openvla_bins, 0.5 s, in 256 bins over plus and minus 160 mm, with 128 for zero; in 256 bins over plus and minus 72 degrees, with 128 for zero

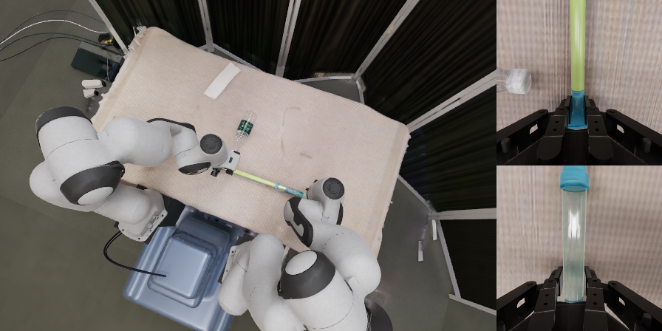R 260 136 1168, -1 20 98, -33 92 -19, 26. L -120 -2 1192, 0 20 98, -34 92 -19, 15. Camera 1204, 0 -21 -98

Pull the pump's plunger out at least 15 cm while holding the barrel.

128 128 129 128 128 128 17 128 129 130 128 128 128 17
